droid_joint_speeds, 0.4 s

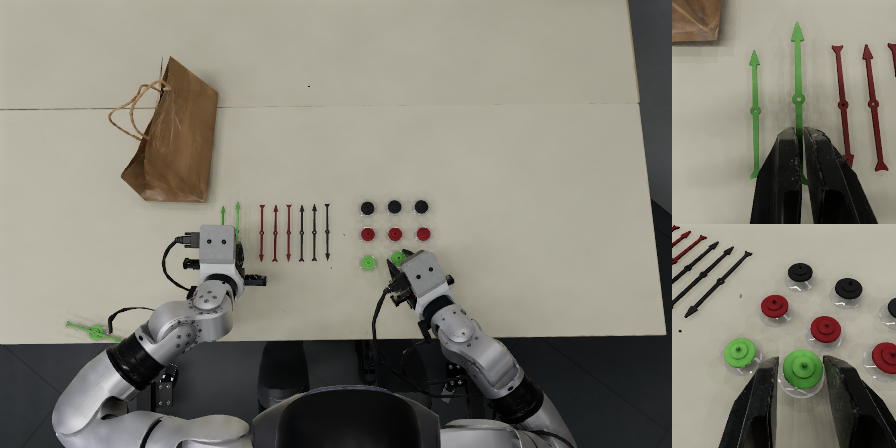R joints 3 -42 17 -43 45 45 -12, 238 -93 32, 71 41 -57, 50 -87 -1, 23. L joints -20 69 -30 -35 -101 31 55, 264 167 37, 64 -4 -77, -4 -100 1, 3. Camera 149 7 860, 18 0 -98, -2 -100 0

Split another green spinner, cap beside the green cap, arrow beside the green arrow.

[-0.01, 0.02, 0.08, 0.14, -0.10, -0.12, 0.06, 1.00, 0.04, -0.08, -0.08, 0.11, 0.17, -0.05, -0.10, 1.00]
